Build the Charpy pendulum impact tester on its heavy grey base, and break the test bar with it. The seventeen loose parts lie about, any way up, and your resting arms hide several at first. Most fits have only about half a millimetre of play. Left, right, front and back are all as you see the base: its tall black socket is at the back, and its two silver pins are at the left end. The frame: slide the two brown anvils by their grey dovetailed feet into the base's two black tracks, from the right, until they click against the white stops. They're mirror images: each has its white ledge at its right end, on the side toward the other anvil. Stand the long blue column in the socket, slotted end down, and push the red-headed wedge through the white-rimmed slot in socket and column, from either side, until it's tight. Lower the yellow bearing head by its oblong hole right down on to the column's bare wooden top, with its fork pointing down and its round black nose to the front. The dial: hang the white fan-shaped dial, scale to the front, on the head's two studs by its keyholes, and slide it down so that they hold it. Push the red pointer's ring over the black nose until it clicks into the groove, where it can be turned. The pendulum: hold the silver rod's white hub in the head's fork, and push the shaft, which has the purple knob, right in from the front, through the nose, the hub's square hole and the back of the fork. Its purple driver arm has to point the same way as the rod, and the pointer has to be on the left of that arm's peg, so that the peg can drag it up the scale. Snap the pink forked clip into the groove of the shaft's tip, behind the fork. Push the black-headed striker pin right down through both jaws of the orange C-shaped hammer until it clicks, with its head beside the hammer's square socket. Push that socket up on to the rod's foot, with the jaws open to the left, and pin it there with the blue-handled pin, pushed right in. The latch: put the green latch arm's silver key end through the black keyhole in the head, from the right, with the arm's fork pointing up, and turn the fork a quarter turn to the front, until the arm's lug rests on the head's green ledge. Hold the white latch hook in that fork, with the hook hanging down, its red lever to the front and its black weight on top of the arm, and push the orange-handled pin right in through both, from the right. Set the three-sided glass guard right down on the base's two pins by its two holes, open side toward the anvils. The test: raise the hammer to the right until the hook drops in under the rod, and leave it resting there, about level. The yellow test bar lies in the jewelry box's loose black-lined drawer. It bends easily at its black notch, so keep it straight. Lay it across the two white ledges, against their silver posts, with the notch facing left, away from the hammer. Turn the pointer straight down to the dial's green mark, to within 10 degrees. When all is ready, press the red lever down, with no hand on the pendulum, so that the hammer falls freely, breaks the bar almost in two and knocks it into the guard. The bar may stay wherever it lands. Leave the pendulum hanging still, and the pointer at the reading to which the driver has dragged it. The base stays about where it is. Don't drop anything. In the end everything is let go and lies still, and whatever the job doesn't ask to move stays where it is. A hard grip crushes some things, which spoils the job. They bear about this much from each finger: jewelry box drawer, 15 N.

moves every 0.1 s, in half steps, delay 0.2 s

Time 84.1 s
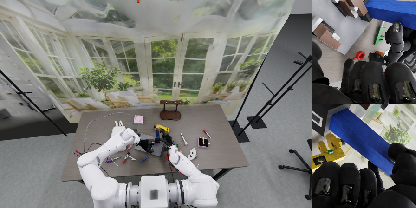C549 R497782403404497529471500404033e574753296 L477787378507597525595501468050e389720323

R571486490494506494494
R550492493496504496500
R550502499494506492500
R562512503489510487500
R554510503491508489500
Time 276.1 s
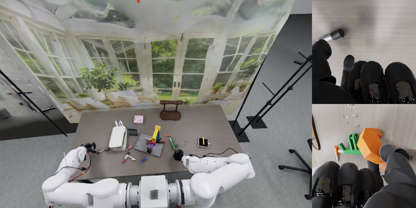C549 R540805367525592531578500437016e609702312 L355802378551586496453531583035e365703288

R502500502500500500488
hold
hold
hold
hold
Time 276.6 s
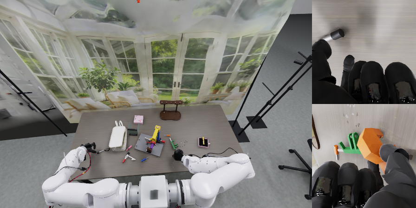C549 R540805367524592531579500438016e609702312 L355802378551586496453531583035e365703288

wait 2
L502506498
L504512498502502500500
L506516498
L506516498
L504514498
L504514498
L504516498
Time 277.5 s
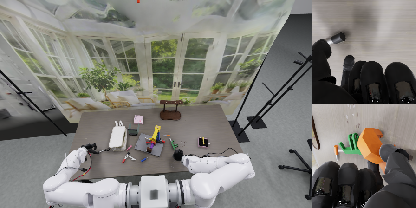C549 R540805367524592531579500438016e609701312 L356805377551586496454531583035e366704288

L504516498
L504516500
L504516500
L506516500
L502510500
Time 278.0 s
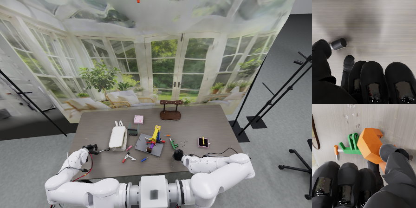C549 R540805367524592531579500438016e609701312 L357808377551586496454531583035e366705289

L502510500
L502512502
L506516500
L504510500
L502508500500502502488
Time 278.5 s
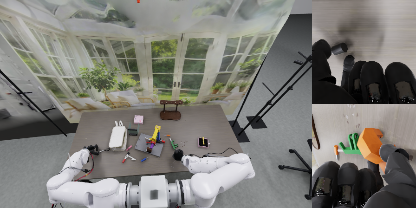C549 R540805367524592531579500438016e609701312 L358811377551586496454531583035e367707290

L500506502500502502488
L502506502500500500494
L502506502
L502506502
L500500500
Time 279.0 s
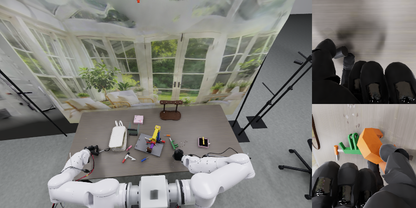C549 R540805367524592531579500438016e609701312 L359813377550586495455531584024e367708291

hold
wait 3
L500500502500500500476
L500500502500500500476
L500500500500500500490
L500500500500500500490
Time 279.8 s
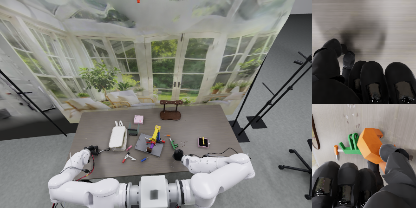C549 R540805367524592531579500438016e609701312 L359813377550586495455531584013e367708291

L500500502500500500490
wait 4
R500478500 L500478500
R500456500 L500456500
R480442499493504510490 L496432498508508506490
R462442498485506519490 L498422496513518513490
R448452497481504525490 L497426490517524519490
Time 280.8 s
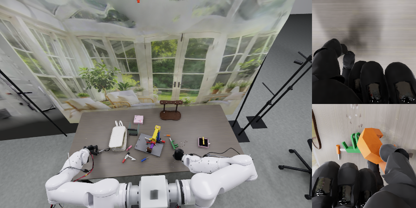C549 R540801366524593529578499438016e610699310 L359808376549587495455531584013e366705288

R446462497480504527490 L499430490519526521490
R444474495478506527490 L499436486517526521490
R444478495478506527490 L501438486517526519490
R442482495478504527490 L503442486517528519490
R444486495478506527490 L505446484519528519490
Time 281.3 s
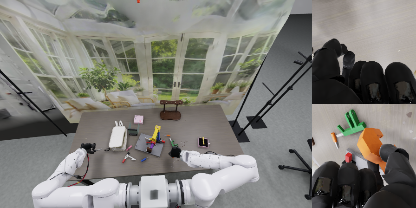C549 R528792364504600508574503433016e611697309 L358791373533594498471512595013e364693279

R444490493476506527490 L511452485519528517490
R445494489476504527490 L515458483519526517490
R444498491476504527490 L521462483519528517490
R445502489476506527490 L525466481519528515490
R447504489476506527490 L527470483519528515490
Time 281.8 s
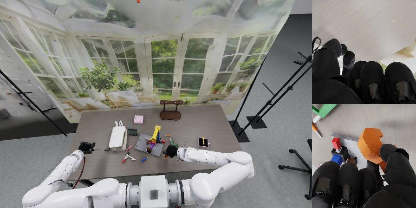C549 R515790362479597487569505427016e608699314 L361778370518598509496492600013e364684272

R445506487474504527490 L529474484519528515490
R445508487474504527490 L533476484519528513490
R445508487476506527490 L533476484519528513490
R445512487476506527490 L535478486519530513490
R445514487474504527490 L537480486521530511490
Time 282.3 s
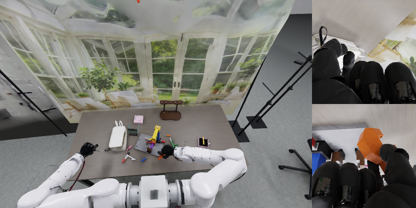C549 R501790359456584469563505422016e603705321 L368771367508597523523475594013e365679268

R445520487474504527490 L539482486521528511490
R445522487474506527490 L539484484519528511490
R443528483474506527490 L543486486520530509490
R443530483474506527490 L543488486520530509490
R459538488483504519490 L545490488522530509490
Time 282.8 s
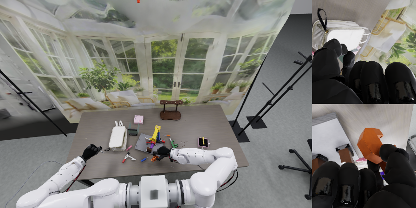C549 R488794357435562456557501418016e595714326 L378766364507592540550463578013e365678267

R474544491489502509490 L545490488522530509490
R488528495496500504490 L545490488520530509490
R492510496 L545490488520530509490
R496500498 L549490491522532509490
R496498496 L551490491522532509490
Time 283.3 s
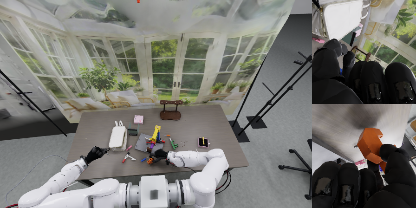C549 R481801355428549451555499417016e588723328 L389763361512584553572456554013e364680269

R496498496 L553492491522530507490
R496498496 L553494491520530507490
R496498498 L557496491520532507490
L556496493522532507490
L558496495522532507490
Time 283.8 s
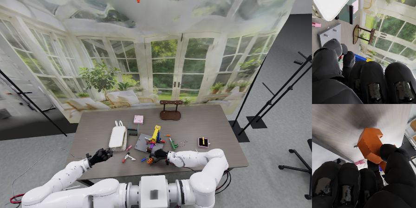C549 R481801355428549451555499417016e587723328 L402762358522574563586455524013e364683271

L558496495522532509490
L558496495522532507490
L562496494522532507490
L564498494522532507490
L566498496522532507490
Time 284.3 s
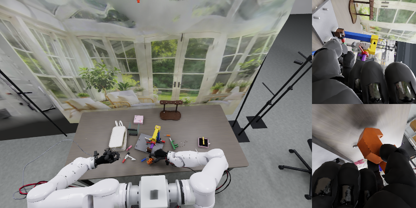C549 R481801355428549451555499417016e587723328 L417763355535565568591461490013e363689276

L570502494520532507490
L574506494520530507490
L548502499514518505490
L548502499512518503490
L560510497516524507490
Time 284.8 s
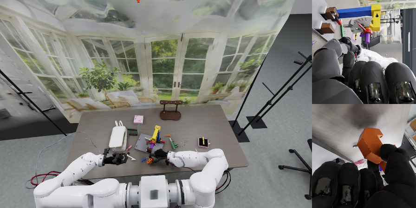C549 R481801355428549451555499417016e587723328 L433765353549557566587471461013e364696281

L552506499512520505490
L552506499512518505490
L560512495516522507490
L552506497512518503490
L552506499512518503490e511536519
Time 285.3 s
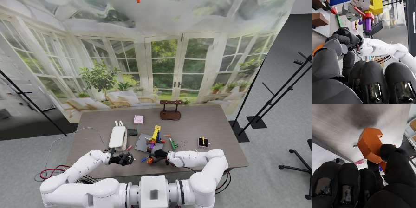C549 R481801355428549451555499417016e587723328 L445768352557553563580481443013e365702287

L560514497516522507490e517544525
L550508495512518505490
L552508495510518505490
L558512497514522507490
L552506497512518503490
